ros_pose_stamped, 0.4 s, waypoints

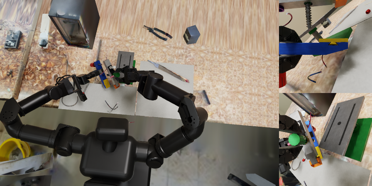R 426 42 221, 21 66 -72, -91 -14 -39, 29. L 481 176 107, 66 -63 -40, 20 66 -72, 26. Camera -20 -146 1445, 28 3 -96, 13 -99 0
right_pose: {position: {x: 0.4264, y: 0.0423, z: 0.2209}, orientation: {x: -0.745, y: 0.552, z: 0.122, w: 0.352}}
right_gripper: {position: 0.0293}
left_pose: {position: {x: 0.4811, y: 0.1762, z: 0.1067}, orientation: {x: -0.059, y: 0.834, z: -0.406, w: 0.368}}
left_gripper: {position: 0.0260}

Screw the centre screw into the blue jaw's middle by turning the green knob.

right_pose: {position: {x: 0.4276, y: 0.0484, z: 0.2158}, orientation: {x: -0.745, y: 0.552, z: 0.124, w: 0.354}}
right_gripper: {position: 0.0000}
left_pose: {position: {x: 0.4848, y: 0.1776, z: 0.1123}, orientation: {x: -0.058, y: 0.831, z: -0.407, w: 0.375}}
left_gripper: {position: 0.0000}
